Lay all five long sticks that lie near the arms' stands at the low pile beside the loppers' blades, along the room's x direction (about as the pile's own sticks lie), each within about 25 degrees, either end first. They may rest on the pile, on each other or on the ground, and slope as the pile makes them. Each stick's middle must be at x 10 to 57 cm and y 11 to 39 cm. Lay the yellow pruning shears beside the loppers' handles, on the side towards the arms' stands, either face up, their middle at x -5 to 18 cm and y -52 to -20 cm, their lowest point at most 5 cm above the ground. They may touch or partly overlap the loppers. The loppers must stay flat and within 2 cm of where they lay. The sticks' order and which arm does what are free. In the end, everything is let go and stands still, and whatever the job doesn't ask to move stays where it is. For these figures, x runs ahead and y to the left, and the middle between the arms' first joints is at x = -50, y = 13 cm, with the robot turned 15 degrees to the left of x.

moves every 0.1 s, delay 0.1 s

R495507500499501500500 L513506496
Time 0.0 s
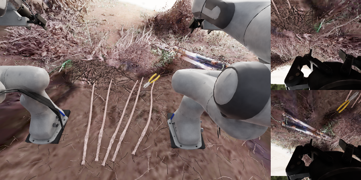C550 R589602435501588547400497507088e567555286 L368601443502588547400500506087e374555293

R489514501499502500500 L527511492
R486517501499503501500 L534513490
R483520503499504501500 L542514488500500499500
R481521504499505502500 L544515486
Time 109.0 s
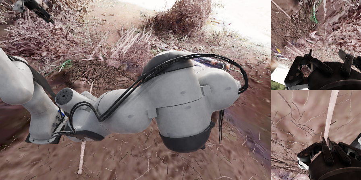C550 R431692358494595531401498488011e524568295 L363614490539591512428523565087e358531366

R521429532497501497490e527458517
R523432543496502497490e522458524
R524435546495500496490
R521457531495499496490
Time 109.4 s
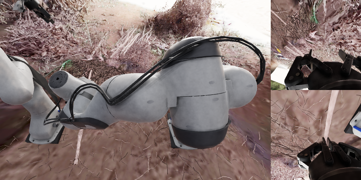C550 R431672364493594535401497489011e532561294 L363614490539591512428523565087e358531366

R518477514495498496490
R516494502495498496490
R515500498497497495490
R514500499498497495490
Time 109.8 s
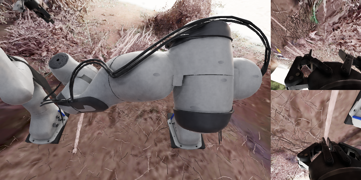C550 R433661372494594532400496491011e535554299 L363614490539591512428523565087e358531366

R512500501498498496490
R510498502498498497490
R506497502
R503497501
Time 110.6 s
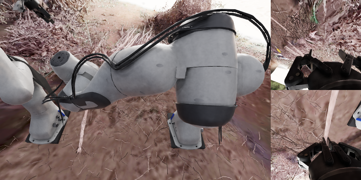C550 R437661371497595530401500488011e536552301 L363614490539591512428523565087e358531366

hold
hold
R504486513
R510472525
R515460537
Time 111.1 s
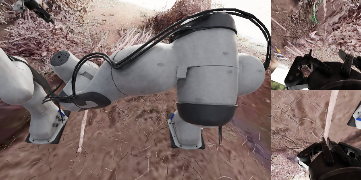C550 R437660372497595530401500488011e536552301 L363614490539591512428523565087e358531366

R519456543
R520462541
R519470537
R516477531
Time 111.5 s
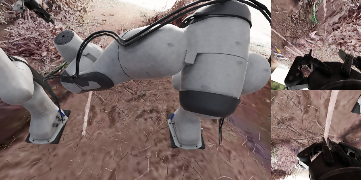C550 R442646387497595532401501489011e540548304 L363614490539591512428523565087e358531366

R515482531
R515484533
R515485533
R515487537
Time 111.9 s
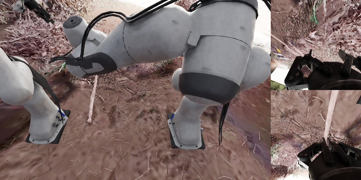C550 R448640398498595531401501489011e541544308 L363614490539591512428523565087e358531366

R514489540
R513492541
R512494544
R512496546500500502490
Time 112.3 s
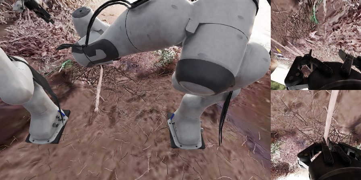C550 R455638409499595530401502489011e541542313 L363614490539591512428523565087e358531366

R510497545
R510498547500501503490
R510499547500502504490
R509500546500502504490
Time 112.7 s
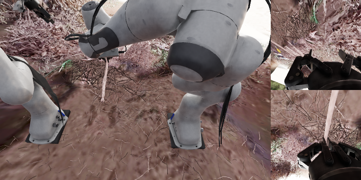C550 R461638422499596528400502491011e539540320 L363614490539591512428523565087e358531366

R508500546500502504490
R507500547500502504490
R505499546500502504490
R504497547500503504490
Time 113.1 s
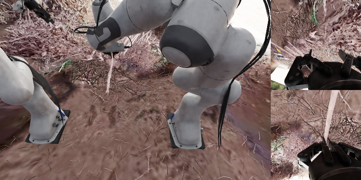C550 R467639433499596527400501494011e537538327 L363614490539591512428523565087e358531366

R504496548500503504490e491498534
R504495547500503504490
R505495549500503504490
R505495550500504504490
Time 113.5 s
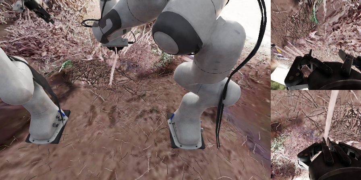C550 R472641447499597525400499499011e535537337 L363614490539591512427523565087e358531366

R505496548500504504490
R506496549500504504490
R506496549500504504490
R506497547499504504490
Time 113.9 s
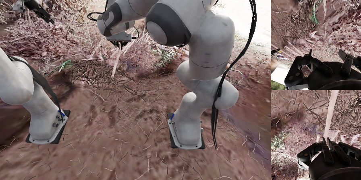C550 R477641458499597524400498504011e533537345 L363614490539591512428523565087e358531366

R506498547499505504490
R507499547498505504490
R507500546498505503490
R509502547498505502490
